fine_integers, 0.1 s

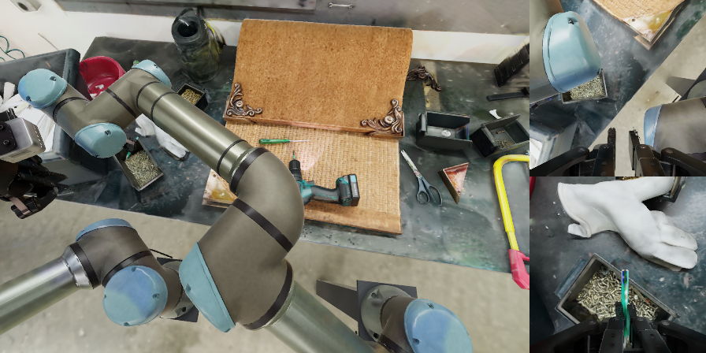R 390 506 135, 11 9 -99, -15 -98 -10, 6. L 185 413 394, 17 17 -97, -80 -56 -24, 16. Camera 85 3 767, 36 9 -93, 11 -99 -6
39011,50598,13530,-30318,2374,-1623,618,18467,41315,39415,-25835,13398,-1116,1568

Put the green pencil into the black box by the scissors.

39012,50702,13762,-30278,2366,-1651,0,18460,41343,39429,-25847,13380,-1120,1593
